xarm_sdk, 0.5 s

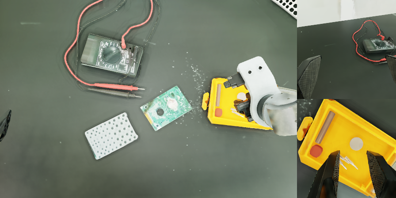R 265 -195 31, 29 14 -95, 38 -92 -1, 32. L 237 276 152, 89 -38 -26, -38 -92 5, 82. Camera 148 -11 714, 17 2 -98, 0 -100 -2
right.set_servo_cartesian([265.0, -195.3, 30.9, -179.1, -18.7, 22.3])
right.set_gripper_position(335)
left.set_servo_cartesian([236.8, 276.2, 152.4, 168.3, -74.6, -11.0])
left.set_gripper_position(850)

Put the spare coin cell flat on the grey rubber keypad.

right.set_servo_cartesian([273.1, -195.7, 32.0, -179.6, -20.0, 22.1])
right.set_gripper_position(325)
